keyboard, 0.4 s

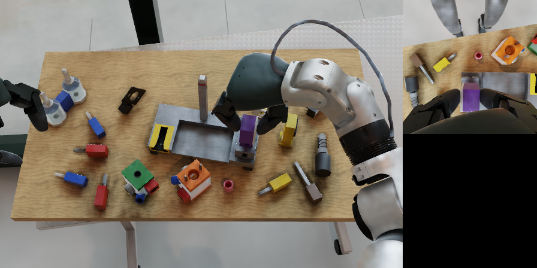R 53 601 323, -5 96 -26, -98 0 18, 23, tips -26 64 123, -24 93 121, -53 37 50. L -256 556 281, 58 73 -34, 38 13 92, 50, tips 22 51 121, 23 108 118, 49 35 46. Camera 803, -3 89 46, 100 3 0

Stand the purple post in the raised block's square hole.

R> f5 w1 x23 L> z6
